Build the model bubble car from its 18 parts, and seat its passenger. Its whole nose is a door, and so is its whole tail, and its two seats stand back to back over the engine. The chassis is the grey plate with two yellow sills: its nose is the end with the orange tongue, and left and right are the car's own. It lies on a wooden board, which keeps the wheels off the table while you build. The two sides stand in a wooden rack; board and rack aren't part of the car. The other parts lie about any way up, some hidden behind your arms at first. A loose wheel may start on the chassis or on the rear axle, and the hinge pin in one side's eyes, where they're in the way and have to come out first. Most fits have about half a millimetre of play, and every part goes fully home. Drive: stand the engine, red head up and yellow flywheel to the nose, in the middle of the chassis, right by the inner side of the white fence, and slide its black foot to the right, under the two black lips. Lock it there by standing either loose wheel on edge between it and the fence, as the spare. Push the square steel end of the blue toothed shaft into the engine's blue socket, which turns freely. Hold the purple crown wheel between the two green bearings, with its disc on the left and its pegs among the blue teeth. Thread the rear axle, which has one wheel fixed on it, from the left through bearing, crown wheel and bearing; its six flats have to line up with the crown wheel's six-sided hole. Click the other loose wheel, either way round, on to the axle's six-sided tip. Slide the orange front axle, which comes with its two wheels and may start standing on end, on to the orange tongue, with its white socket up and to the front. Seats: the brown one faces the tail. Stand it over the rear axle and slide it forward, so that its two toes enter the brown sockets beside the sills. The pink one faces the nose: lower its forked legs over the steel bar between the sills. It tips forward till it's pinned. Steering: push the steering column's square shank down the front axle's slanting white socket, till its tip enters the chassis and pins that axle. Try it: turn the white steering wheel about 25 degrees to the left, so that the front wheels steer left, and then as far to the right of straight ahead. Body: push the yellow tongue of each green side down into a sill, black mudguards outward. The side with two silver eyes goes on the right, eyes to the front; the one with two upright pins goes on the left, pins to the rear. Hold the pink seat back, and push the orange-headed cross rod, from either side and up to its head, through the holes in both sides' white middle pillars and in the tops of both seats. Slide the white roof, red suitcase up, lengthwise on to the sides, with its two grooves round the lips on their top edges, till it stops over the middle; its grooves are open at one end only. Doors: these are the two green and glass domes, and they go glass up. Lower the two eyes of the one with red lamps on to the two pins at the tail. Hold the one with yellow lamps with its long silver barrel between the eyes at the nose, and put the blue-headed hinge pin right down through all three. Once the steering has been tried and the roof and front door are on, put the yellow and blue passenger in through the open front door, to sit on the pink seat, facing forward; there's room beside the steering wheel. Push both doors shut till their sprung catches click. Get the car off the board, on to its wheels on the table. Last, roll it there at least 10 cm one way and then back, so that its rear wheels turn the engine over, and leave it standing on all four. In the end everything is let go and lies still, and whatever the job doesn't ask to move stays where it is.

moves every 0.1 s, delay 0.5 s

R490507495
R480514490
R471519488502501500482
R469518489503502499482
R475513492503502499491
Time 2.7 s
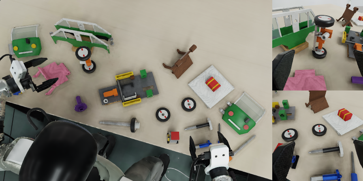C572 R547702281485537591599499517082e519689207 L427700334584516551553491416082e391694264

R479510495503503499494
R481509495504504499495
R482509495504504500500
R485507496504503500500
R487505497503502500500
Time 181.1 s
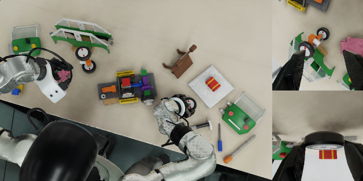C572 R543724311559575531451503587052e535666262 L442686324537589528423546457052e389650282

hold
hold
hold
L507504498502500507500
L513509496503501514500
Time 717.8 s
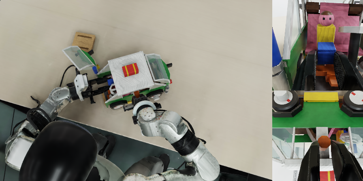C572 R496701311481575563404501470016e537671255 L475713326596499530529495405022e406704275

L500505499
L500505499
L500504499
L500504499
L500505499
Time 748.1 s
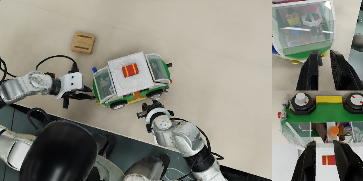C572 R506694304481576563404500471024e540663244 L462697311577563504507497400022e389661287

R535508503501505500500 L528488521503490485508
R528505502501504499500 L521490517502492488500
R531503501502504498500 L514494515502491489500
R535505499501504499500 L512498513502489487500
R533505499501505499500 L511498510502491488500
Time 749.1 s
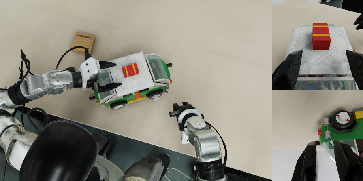C572 R530703306487577563401497483024e540667235 L483686323592529527529498404061e399679296

R536502483501505501500 L501497501
R536496481501505500500 L500497500
R535491478501504499500e495478494 L500498500
R534489476501504499500e495476495
R528490476502504500500
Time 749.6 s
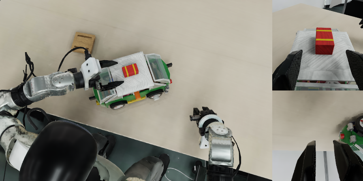C572 R546705302491577563401497490024e540661231 L484686325592525530531498405061e400681296

R522494476501504501500
R518490481
R514489487
R510492491
R509494491
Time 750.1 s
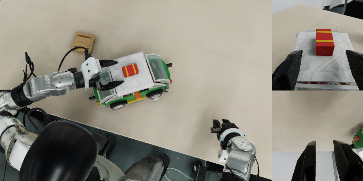C572 R561705291495577563400496497024e538654228 L484685325592524530531499405061e400681296

R509496490
R509496490
R508496491
R508496491
R508497491
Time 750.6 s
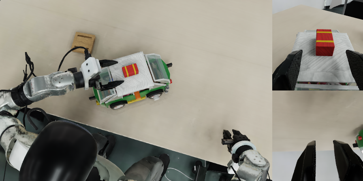C572 R567703284495577564400495499024e536649227 L484685325592524530531499405061e400681296

R509497491
R507497493
R506497495
R504498496
R504497497
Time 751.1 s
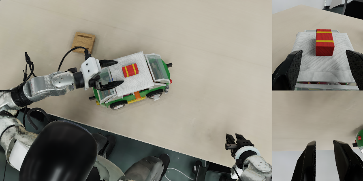C572 R569702281495576564400494499024e536647227 L484685325592524530531499405061e400681296

R504497497
R504498497
R503499498
R502499499
hold
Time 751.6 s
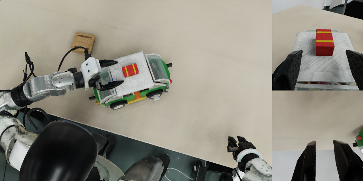C572 R570702279495576565400495499024e536647227 L484685325592524530531499405061e400681296

hold
L508502503500500501488
L515504505500500501488
L512507505500500502493
L509510505499499502493
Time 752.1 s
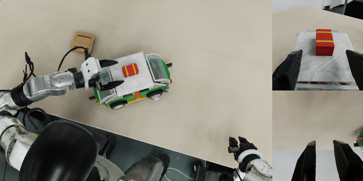C572 R570701279496576564400495500024e536646227 L484685325592524530531499405061e400681296

L510508505500499501494
L509505504
L507505504
L507504503
L508504503
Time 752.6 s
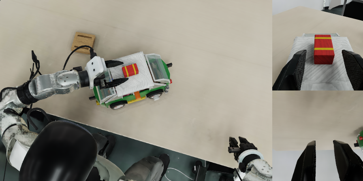C572 R570701279496576564400495500024e536646227 L488686326593523529530499405047e404683298

L508505503
L508505503
L508504503
L506503502
L503503502500500501460
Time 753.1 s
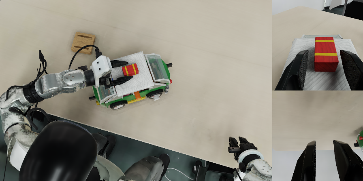C572 R570701279496576564400495500024e536646227 L491687327593523530530500405044e407684300

L502502501500500501460
L502501500500501501471
L501501500500500501473
L501501500500500501473
L501501500499500500473
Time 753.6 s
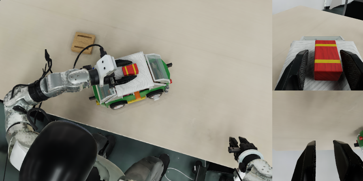C572 R570701279496576564400495500024e536646227 L494688328593523530531499405037e409685301

hold
hold
hold
hold
L500495500
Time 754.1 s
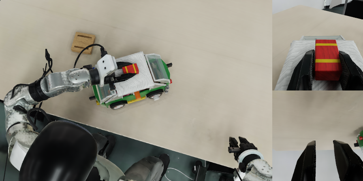C572 R570701279497576564400495500024e536646227 L494688328593524529530500405028e410685301

L500489500
L500484499
L499480501
L499475501
L501471500503500496490
L502472500504500495490
